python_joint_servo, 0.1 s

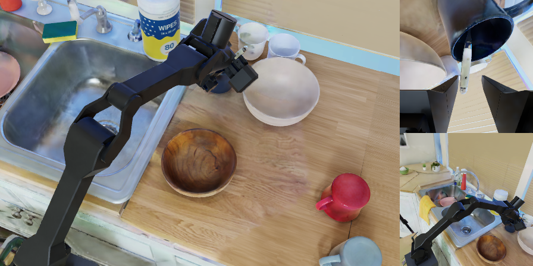R joints -17 138 115 -15 -4 -159, 632 -177 132, 78 -15 -61, 42 85 32, 35. Camera -33 -339 898, 47 18 -86, 36 -93 0
arm.servo_j([-0.293, 2.414, 2.010, -0.255, -0.078, -2.780])
arm.gripper.move(0.035)

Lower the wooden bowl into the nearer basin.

arm.servo_j([-0.297, 2.314, 1.892, -0.248, -0.078, -2.764])
arm.gripper.move(0.036)
